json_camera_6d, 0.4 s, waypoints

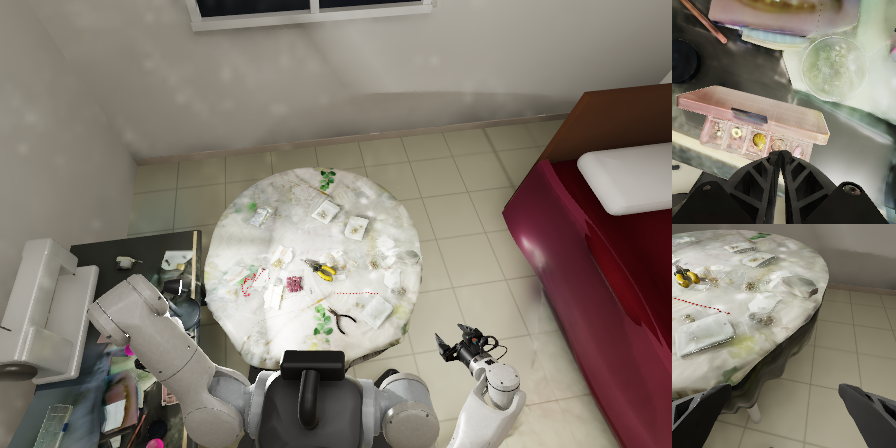R 358 347 1179, -31 -32 89, 93 -31 21, 82. L -521 456 1172, -24 62 74, -48 -74 47, 0. Camera 1305, 1 -53 -85
{"right": {"position": [0.358, 0.347, 1.179], "rotation": [-0.211, -0.894, -0.396, 0.927, -0.311, 0.208], "gripper": 0.082}, "left": {"position": [-0.521, 0.456, 1.172], "rotation": [-0.844, 0.241, -0.480, -0.478, -0.744, 0.467], "gripper": 0.000}}

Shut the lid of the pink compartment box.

{"right": {"position": [0.358, 0.347, 1.179], "rotation": [-0.211, -0.894, -0.396, 0.927, -0.311, 0.208], "gripper": 0.082}, "left": {"position": [-0.528, 0.449, 1.162], "rotation": [-0.864, 0.332, -0.379, -0.488, -0.741, 0.462], "gripper": 0.001}}
